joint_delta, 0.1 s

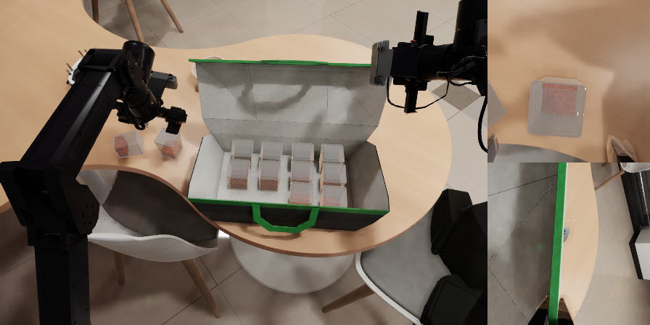R joints -3 109 113 -43 -30 -89, 533 -253 271, 68 44 -59, 67 -5 74, 5. L joints -9 131 131 -71 2 8, 515 234 117, 27 -5 -96, -27 -96 -2, 74. Camera 0 -1 704, 57 4 -82, 2 -100 -4

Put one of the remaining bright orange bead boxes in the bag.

R500500500500500500495 L507511520485511519501
